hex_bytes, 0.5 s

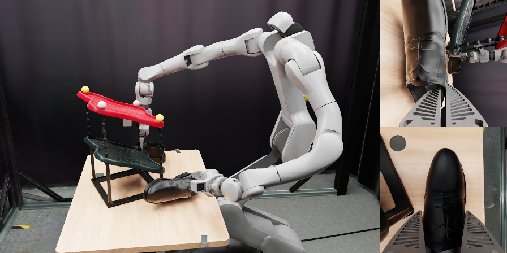R -251 769 1713, -9 100 -1, -10 0 100, 98. L 9 730 1370, -49 29 83, -2 -95 32, 8. Camera 816, 0 34 94, 100 0 0

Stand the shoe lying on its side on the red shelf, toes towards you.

7C380E5AC7F38017FC84284AA206B97F580680CFFF
